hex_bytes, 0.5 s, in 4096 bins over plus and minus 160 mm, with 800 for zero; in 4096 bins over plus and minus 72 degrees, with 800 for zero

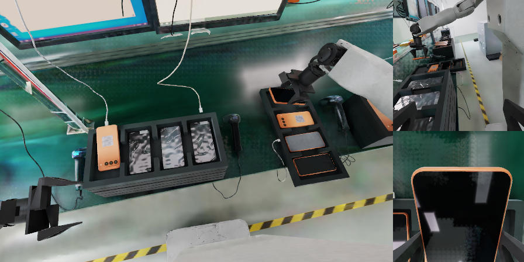R 358 643 484, -34 94 -3, -16 -2 99, 75. L -293 491 56, 99 0 14, 14 17 -98, 89. Base. Head -9 63. Camera 803, -1 89 45, 100 1 0

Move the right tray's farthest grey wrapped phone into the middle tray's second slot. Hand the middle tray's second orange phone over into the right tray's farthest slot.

429AFF9D78266AA8189D57FE8007EA8027FC804000800800800800800
